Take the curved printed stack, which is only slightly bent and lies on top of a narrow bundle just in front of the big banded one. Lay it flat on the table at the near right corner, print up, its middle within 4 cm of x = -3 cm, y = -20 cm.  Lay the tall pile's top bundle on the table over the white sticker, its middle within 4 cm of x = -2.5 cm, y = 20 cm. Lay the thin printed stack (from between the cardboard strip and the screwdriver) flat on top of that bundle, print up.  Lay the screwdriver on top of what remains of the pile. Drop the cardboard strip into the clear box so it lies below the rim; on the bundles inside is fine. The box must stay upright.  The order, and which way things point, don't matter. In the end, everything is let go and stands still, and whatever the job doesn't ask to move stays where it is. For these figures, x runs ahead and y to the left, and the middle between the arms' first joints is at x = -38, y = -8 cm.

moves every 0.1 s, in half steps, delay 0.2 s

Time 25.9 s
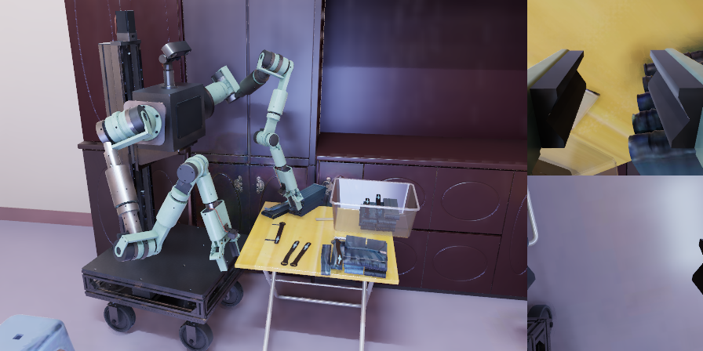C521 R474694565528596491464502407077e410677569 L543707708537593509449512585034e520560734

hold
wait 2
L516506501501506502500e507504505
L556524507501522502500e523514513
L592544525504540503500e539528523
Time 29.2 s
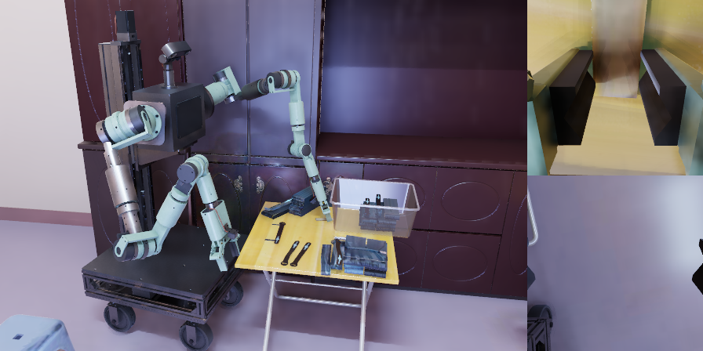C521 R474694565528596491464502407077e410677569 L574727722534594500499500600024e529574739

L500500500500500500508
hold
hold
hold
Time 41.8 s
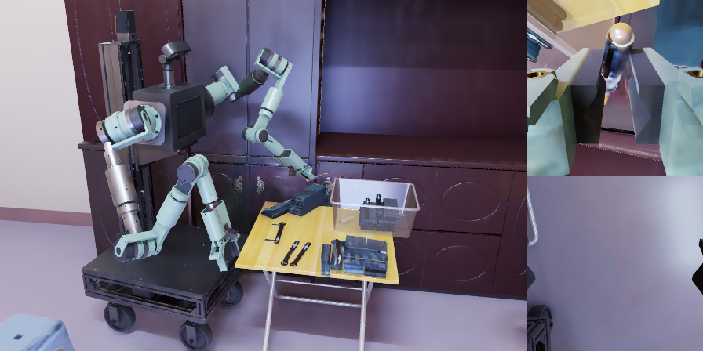C521 R474694565528596491464502407077e410677569 L550683729559567545427521565012e520565732

L481570546500480504490e502544490
L496514509
hold
hold
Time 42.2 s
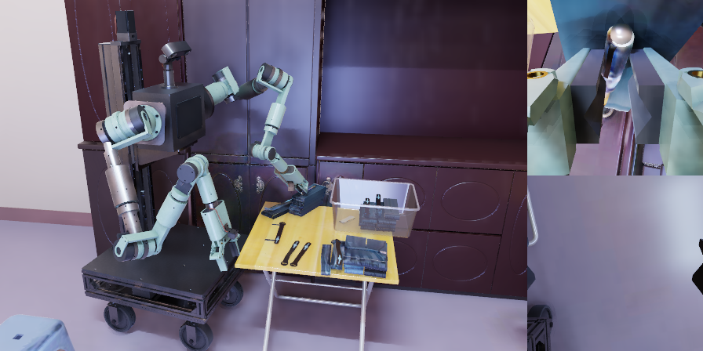C521 R474694565528596491464502407077e410677569 L546701742546569556415517549012e521575730

hold
R500500500500500500466 L500500500500500500528
R500500500500500500466 L500500500500498500528
R499500498500500500474 L500500500500500500525
R500500500500500500494 L500500500500500500508
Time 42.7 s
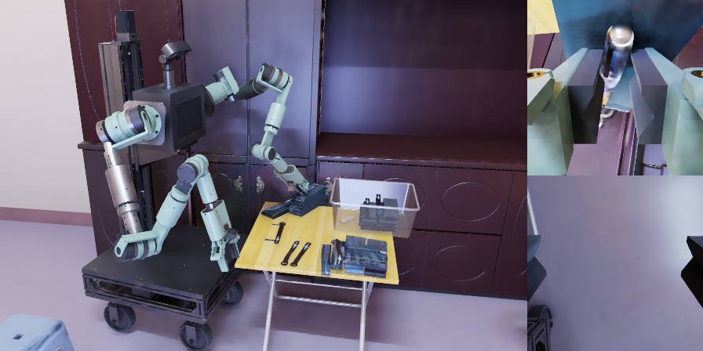C521 R474694565528596491464502407049e410677569 L546701741546569556414517549032e521575730

R500500500500500500506
hold
hold
hold
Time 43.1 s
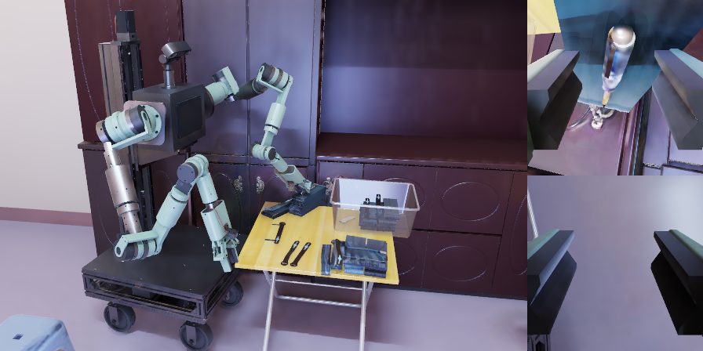C521 R474694565528596491464502407041e410677569 L546701741546569556414517549039e521574730

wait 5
L492464484e491474500
L470396459e473422500
L464384456e470414502
L483440475e483456502
L497486495
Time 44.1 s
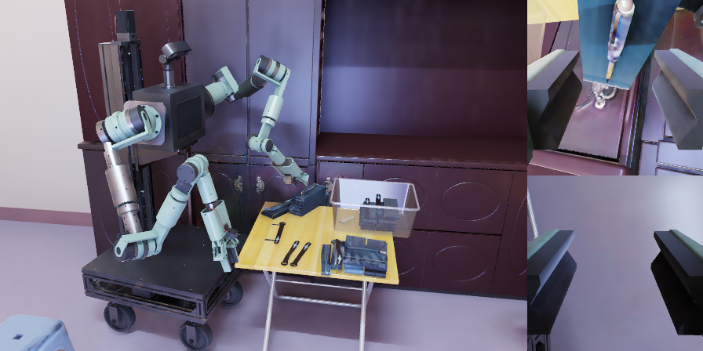C521 R474694565528596491464502407041e410677569 L541685735546569556414518548039e518567730

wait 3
R503500501e501500502
R515502503502494499500e509500504
R535504507504488498500e519500511
R550504510504484498500e530498514
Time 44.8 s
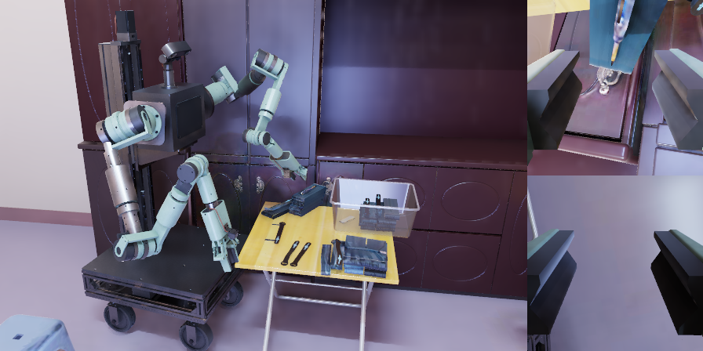C521 R475694565528596491466502406041e412677570 L541683734546569556414518549039e516562730

R564506514504480498500e539496518
R578508521505476497500e545494522
R590508526506470495500e551492525
R597510531506466495500e556488530
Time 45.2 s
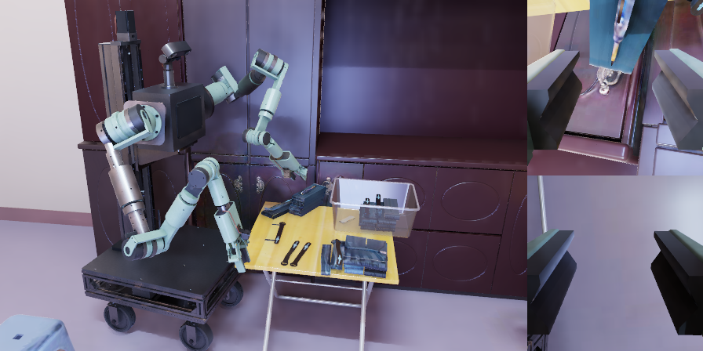C521 R489696567530595499481505402041e419676573 L541683734546569556414518549039e516562730

R603512539504464495500e562484533
R607514546504460494500e567480538
R612514555503456492500e566476540
R612514564501454493500e568472541
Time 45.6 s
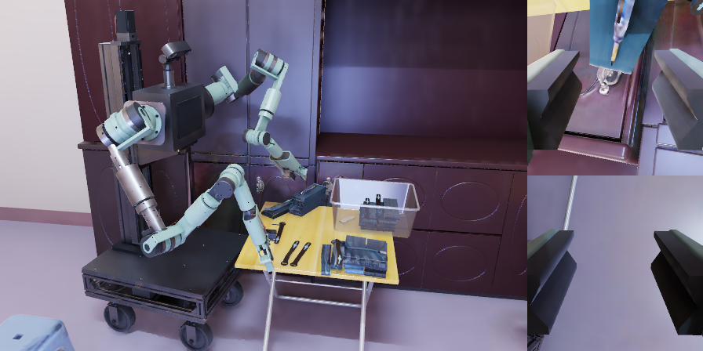C521 R511699575533594512510509401041e431673580 L541683734546569556414518549039e516562730

R609516572498452492500e568468544
R606514578497450490500e566464545
R598514587495450491500e564460546
R594512591495450489500e560458548
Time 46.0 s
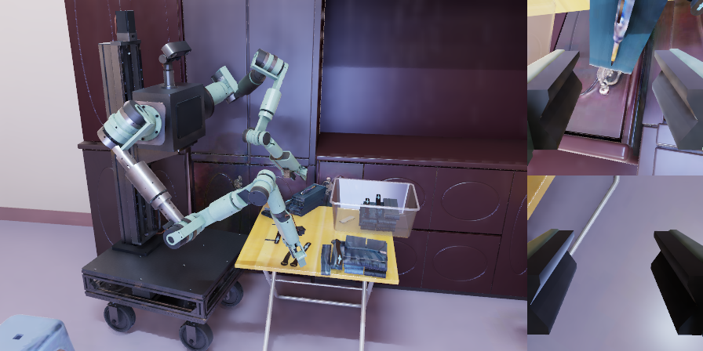C521 R532702588533592522542506409041e444668588 L541683734546569556414518549039e516562730

R583512597492448488500e556456548
R571512598493450490500e551456546
R564510598493452490500e548454545
R553510594490452489500e543454543
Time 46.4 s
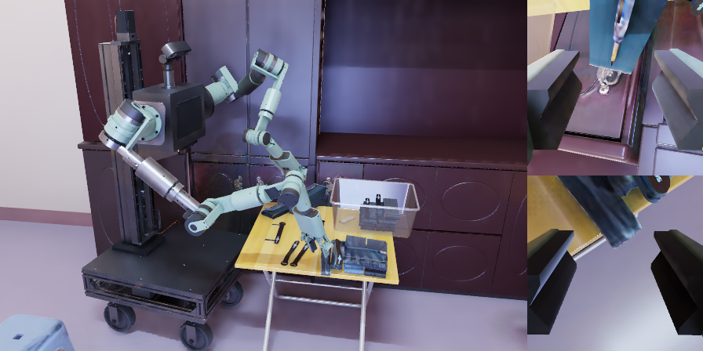C521 R553706610529591530577496437041e457658599 L541683734546569556414518549039e516562730

R541510589490456489500e536458540
R533508582491460491500e532460535
R526506572492464493500e529462530
R519506562493470495500e523466527
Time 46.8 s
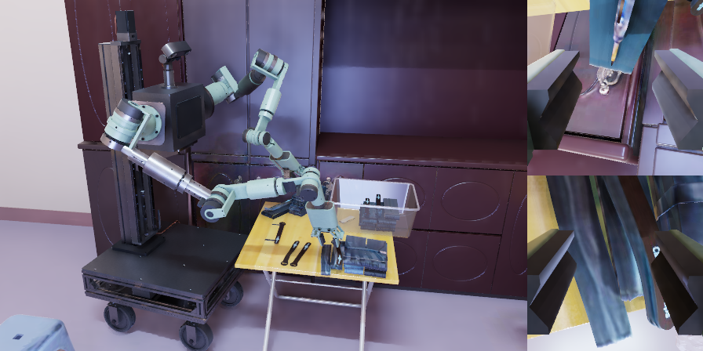C521 R562708629525591533593486467041e465650607 L541683734546569556414518549039e516562730

R514504549493476495500e515474521
R508502534495482496500e510482515
R506500520496490497500e505490509
R502500508e502496504
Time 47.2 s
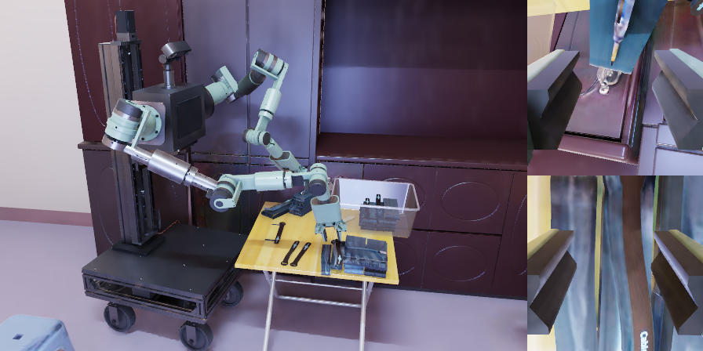C521 R565710640523592533597481487041e469644612 L541683734546569556414518549039e516562730

hold
hold
hold
hold
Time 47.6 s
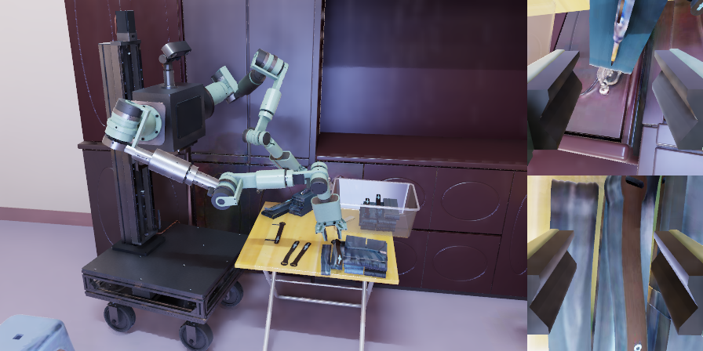C521 R566710640523592532597480488041e470643613 L541683734546569556414518549039e516562730

R507514501e504494498
R519544502e512480492
R521566502e515472490
R516550501e512476494
R504522503e505490497
R502504499
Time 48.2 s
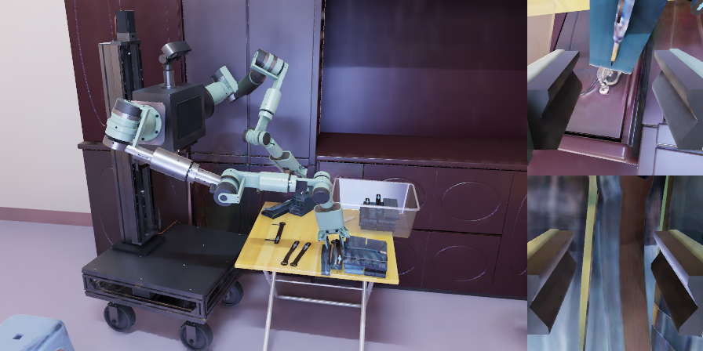C521 R570719642523592533597480488041e472639612 L541683734546569556414518549039e516562730

hold
hold
hold
hold
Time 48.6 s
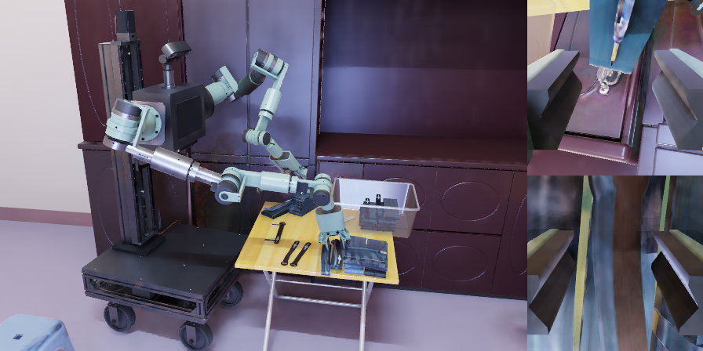C521 R569720642523592533597480488041e472638612 L541683734546569556414518549039e516562730

R500500500500500500460
R501500502500500500460
R500500500500500500471
R500500500500500500473
R500500500500500500473
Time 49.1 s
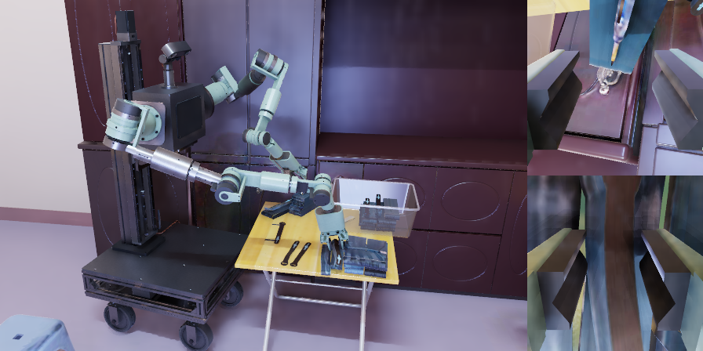C521 R569720642523592533597480488029e472638612 L541683734546569556414518549039e516562730

R502500499500500500473
hold
hold
hold
hold
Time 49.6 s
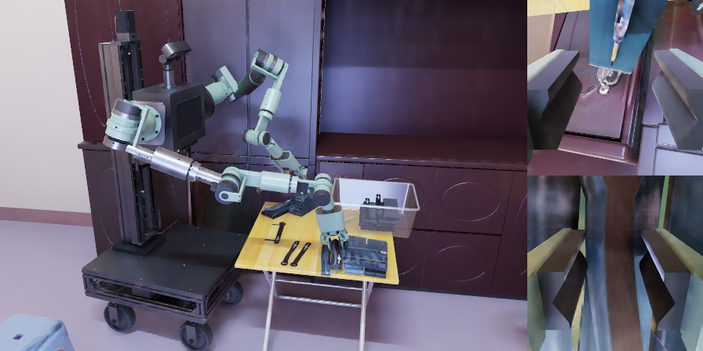C521 R570720642523592533597480488029e473638611 L541683734546569556414518549039e516562730

R497496499e496510500
R492484502e487526505
R483474506501500497490e476542510
R474464511e466556513
R464462518500498496490e466554513
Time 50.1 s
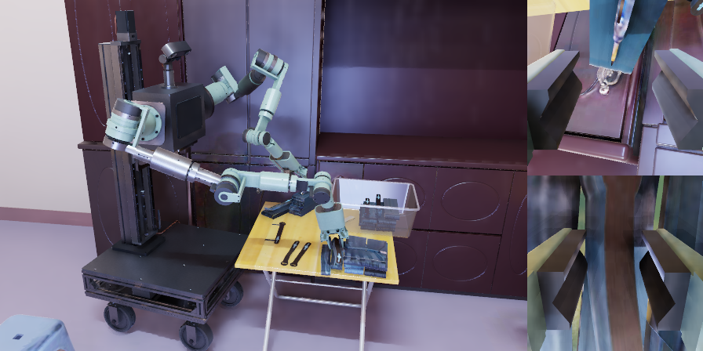C521 R569717641523592532597479488029e471640612 L541683734546569556414518549039e516562730

R461470520e468548512
R472480515499498498490e480528508
R486494507e491512505
hold
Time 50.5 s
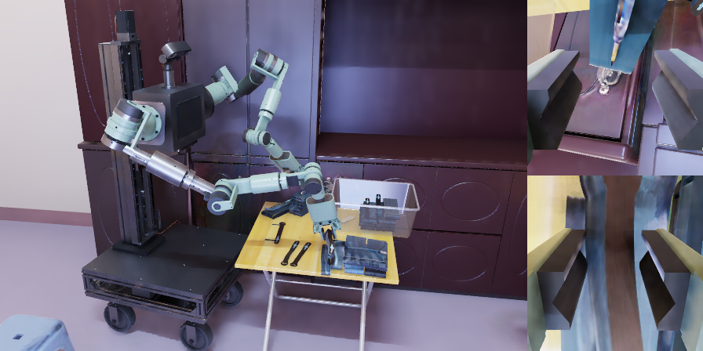C521 R562710644525591532597477489029e465650614 L541683734546569556414518549039e516562730

hold
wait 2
R495504503e496506502
R480510506e485518506
R460520509498502501490e470536511
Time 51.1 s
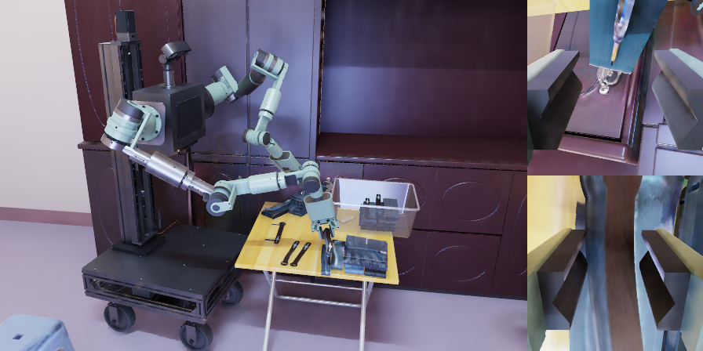C521 R561710645525591533597477490029e463653615 L541683734546569556414518549039e516562730

R441528517497502504490e457548517
R422530522498502505490e444556522
R405530526498504505490e430564525
R393528533497504504490e418568529
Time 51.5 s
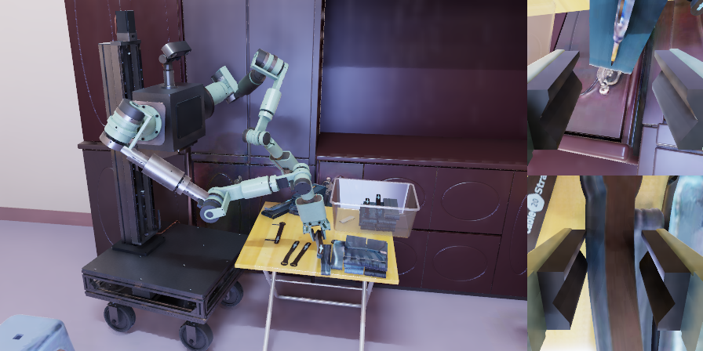C521 R549714649524592531597478488029e454662618 L541683734546569556414518549039e516562730

R384520537499504503490e411564532
R377512536502506504490e406558532
R376506535503506505490e406550532
R385498534504506503490e414540533
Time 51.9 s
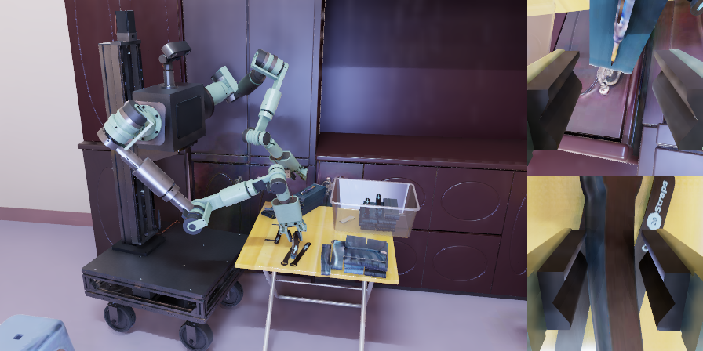C521 R528718655523593529597480485029e439673624 L541683734546569556414518549039e516562730

R397492531503506501490e419532530
R412492525504506503490e434522525
R435492518e451514518
R463494510e472508512
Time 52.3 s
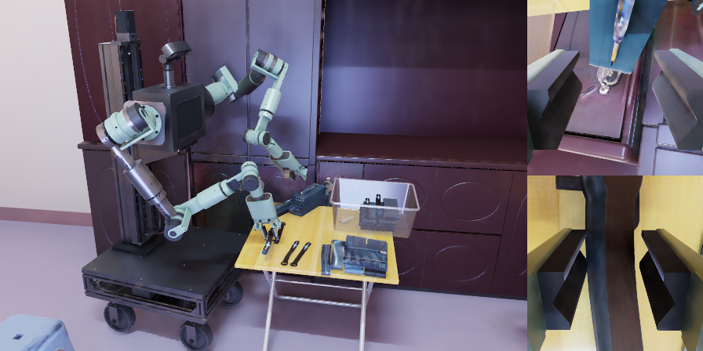C521 R503717662523592531596483480029e421681630 L541683734546569556414518549039e516562730

R486498503e489502505
hold
hold
hold
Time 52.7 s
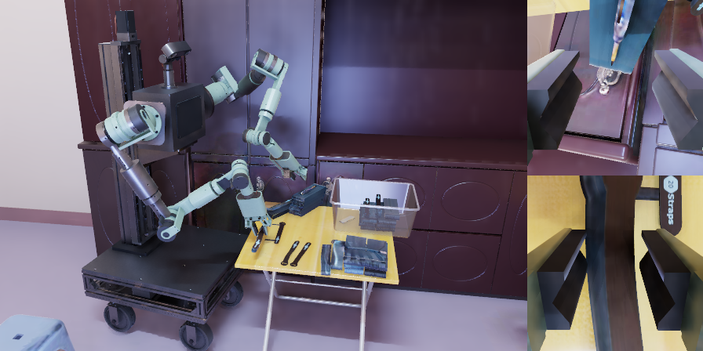C521 R498716663523592531596483479029e415683633 L541683734546569556414518549039e516562730

hold
R486520503499500498490e469508509
R460554505499500494490e414516524
R453558504e405514526
R474530502e453506513
R493508499
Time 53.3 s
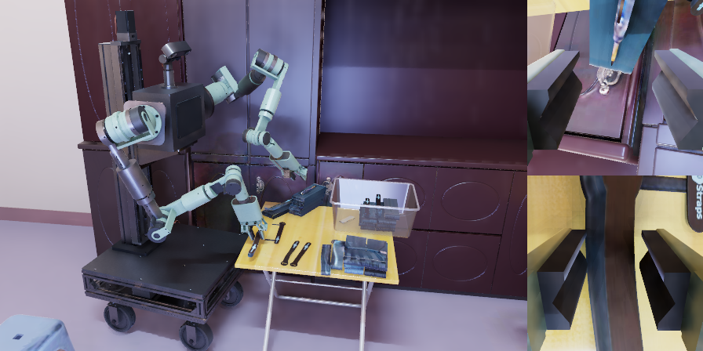C521 R491725664524592530596482479029e406685635 L541683734546569556414518549039e516562730

hold
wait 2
R501498502499500498517
R500500500499500498517
R500500500500500500516
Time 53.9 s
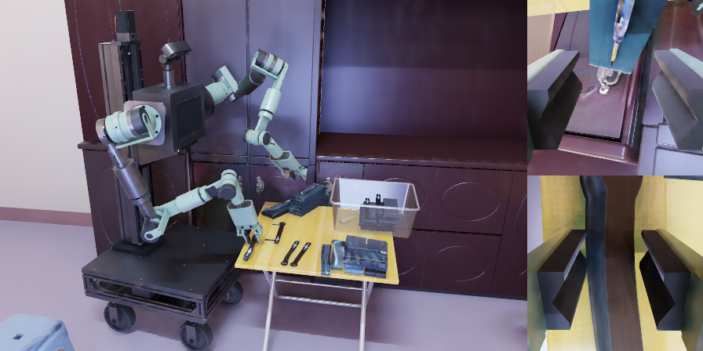C521 R490725664525592530596481479029e402685637 L541683734546569556414518549039e516562730

R500500500500500500506
hold
hold
hold
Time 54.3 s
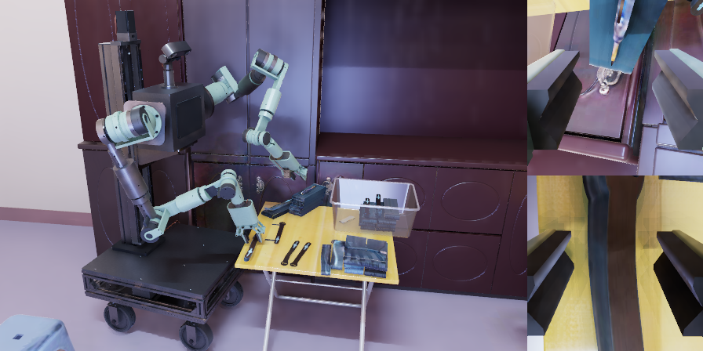C521 R491725664526592530596480479044e402685637 L541683734546569556414518549039e516562730

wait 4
R498476496502500499500e507500496
R493426486507500496500e520498492
R482398478508500494500e529498490
R484418481505500493500e522498491
R492466493e509500495
R497494499
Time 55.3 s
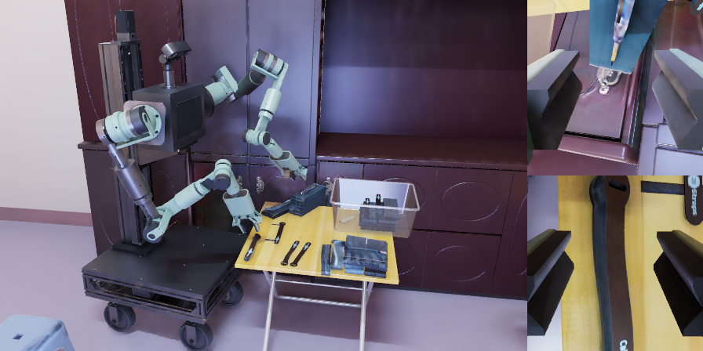C521 R488708661529589534595477479044e405685636 L541683734546569556414518549039e516562730

hold
hold
hold
hold
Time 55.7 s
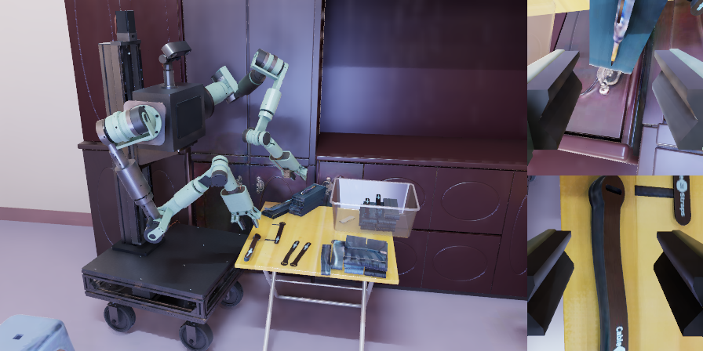C521 R487708661529589534595477478044e406685635 L541683734546569556414518549039e516562730

hold
hold
hold
hold
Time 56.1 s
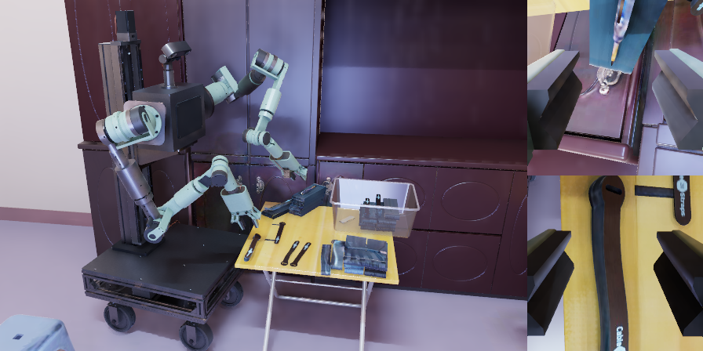C521 R487708661529589534595477478044e406685635 L541683734546569556414518549039e516562730

hold
hold
hold
hold
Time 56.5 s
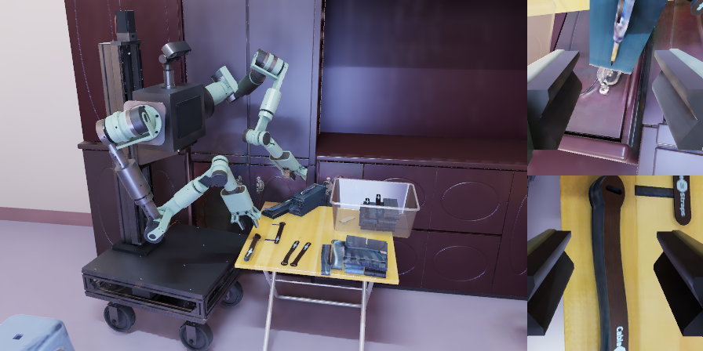C521 R487708661529589534595477478044e406685635 L541683734546569556414518549039e516562730

hold
hold
hold
hold
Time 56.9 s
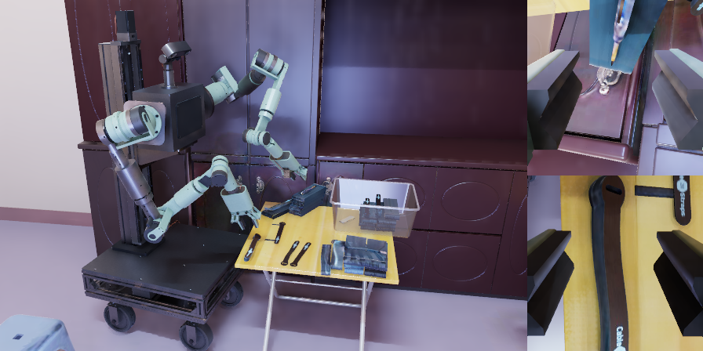C521 R487708661529589534595477478044e406685635 L541683734546569556414518549039e516562730

done
